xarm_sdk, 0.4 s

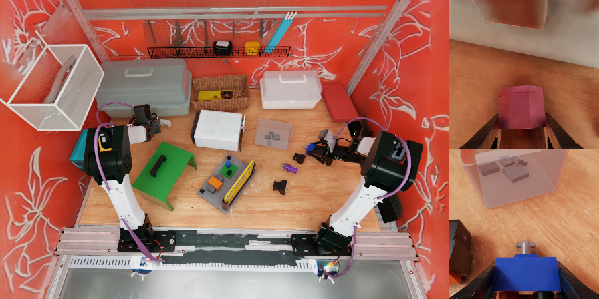R 375 -331 23, 46 74 -49, 85 -53 -2, 43. L 493 391 23, 66 30 -69, 33 -94 -9, 32. Camera -117 12 845, 51 3 -86, 2 -100 -2
right.set_servo_cartesian([375.2, -330.9, 22.6, -178.1, -60.3, 56.0])
right.set_gripper_position(397)
left.set_servo_cartesian([492.8, 391.4, 22.6, -172.8, -45.7, 14.3])
left.set_gripper_position(293)

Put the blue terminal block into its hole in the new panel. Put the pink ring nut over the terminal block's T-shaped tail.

right.set_servo_cartesian([374.6, -333.4, 87.1, -178.6, -59.7, 56.0])
right.set_gripper_position(0)
left.set_servo_cartesian([495.8, 388.0, 99.3, -173.9, -46.6, 13.8])
left.set_gripper_position(0)
